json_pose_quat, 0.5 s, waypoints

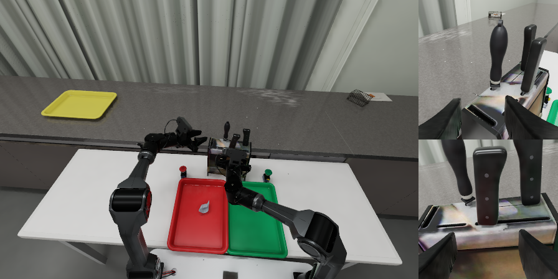R 413 -3 251, 96 -2 -29, -6 -99 -12, 55. L 480 139 294, 58 -77 -27, -81 -59 -3, 41. Camera -120 74 894, 69 3 -72, 6 -100 1
{"right": {"position": [0.413, -0.003, 0.251], "rotation": [0.031, -0.801, 0.062, -0.594], "gripper": 0.055}, "left": {"position": [0.480, 0.139, 0.294], "rotation": [0.262, 0.705, -0.369, 0.545], "gripper": 0.041}}

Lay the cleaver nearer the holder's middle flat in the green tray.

{"right": {"position": [0.430, -0.005, 0.257], "rotation": [0.046, -0.796, 0.069, -0.600]}, "left": {"position": [0.482, 0.152, 0.283], "rotation": [0.245, 0.725, -0.356, 0.537], "gripper": 0.042}}
